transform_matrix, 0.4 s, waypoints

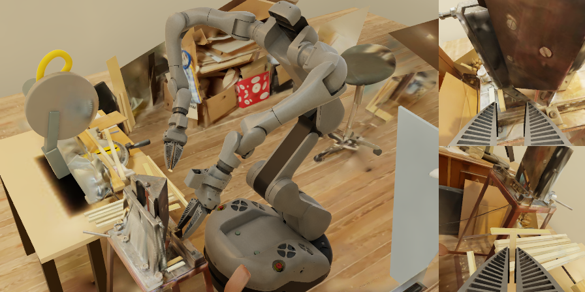R 515 -71 160, 58 66 -48, 82 -44 37, 9. L 684 341 229, 62 -2 -78, -17 -98 -12, 43. Base. Camera 1202 1327 1320, -46 -69 -56, -83 55 0
right matrix: -0.036 0.817 0.576 0.515 0.608 -0.440 0.661 -0.071 0.793 0.374 -0.481 0.160; gripper: 0.009
left matrix: 0.765 -0.173 0.621 0.684 -0.208 -0.978 -0.016 0.341 0.610 -0.117 -0.784 0.229; gripper: 0.043
base: 0.000 0.000 0.000

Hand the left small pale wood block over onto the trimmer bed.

right matrix: -0.287 0.808 0.514 0.513 0.623 -0.251 0.741 -0.037 0.728 0.533 -0.431 0.238; gripper: 0.004
left matrix: 0.764 -0.173 0.621 0.684 -0.208 -0.978 -0.016 0.340 0.610 -0.117 -0.784 0.230; gripper: 0.045
